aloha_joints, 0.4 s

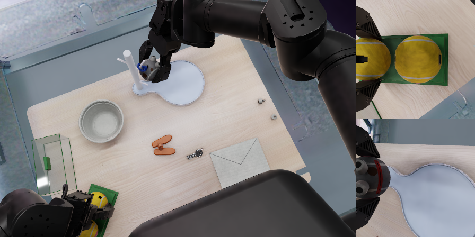R joints -75 -18 108 -47 143 -6 -54, 519 -44 94, -12 47 -88, -98 -19 3, 71. L joints -50 71 -93 -126 -84 -50 -45, 197 259 32, 9 -7 -99, 63 78 0, 70. Camera 146 8 904, 23 -10 -97, -38 -92 0
[-0.879, 1.233, -1.629, -2.207, -1.467, -0.872, -0.781, 0.65, -1.314, -0.312, 1.878, -0.816, 2.503, -0.103, -0.946, 0.66]

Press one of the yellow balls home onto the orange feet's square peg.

[-0.879, 1.233, -1.629, -2.207, -1.467, -0.872, -0.781, 0.62, -1.342, -0.347, 1.880, -0.872, 2.496, -0.126, -0.945, 0.62]
